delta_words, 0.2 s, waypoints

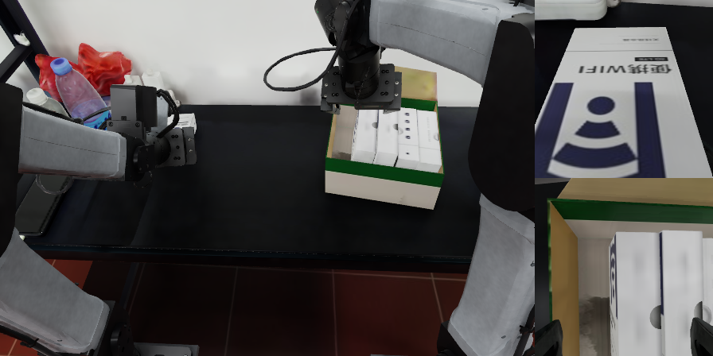R 156 424 498, 24 89 39, 96 -17 -22, 80. L -216 498 487, -5 66 75, 100 1 6, 85. Camera 555, -3 78 62, 100 3 0

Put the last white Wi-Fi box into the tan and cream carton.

R left 58 up 55 near 35 tipnear 8 ccw 1 tipleft 13 open 1 L right 4 up 10 near 20 tipnear 15 tipright 2 close 41
